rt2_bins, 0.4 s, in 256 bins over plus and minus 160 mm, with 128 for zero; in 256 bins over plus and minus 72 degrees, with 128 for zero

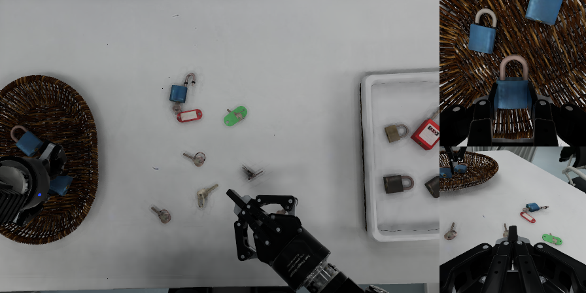R 301 -6 110, 65 68 -34, 76 -63 18, 0. L 323 310 56, 4 8 -100, 91 -41 0, 35. Camera 311 5 703, 12 2 -99, 1 -100 -2

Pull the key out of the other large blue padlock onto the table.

0 129 127 128 128 128 127 255 128 128 115 128 128 129 114
